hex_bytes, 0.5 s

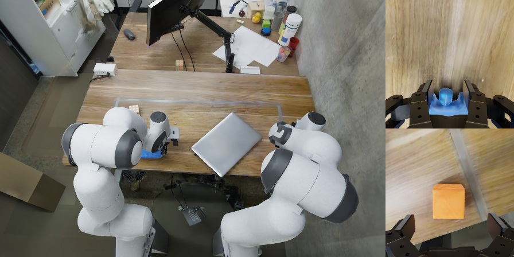R 473 1077 477, 0 100 0, 92 0 -39, 85. L -158 1177 543, -2 100 -2, 5 -2 -100, 38. Camera 1207, 0 87 50, 100 0 0

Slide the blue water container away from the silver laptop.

80080080080080080000557A8038078008008008E9
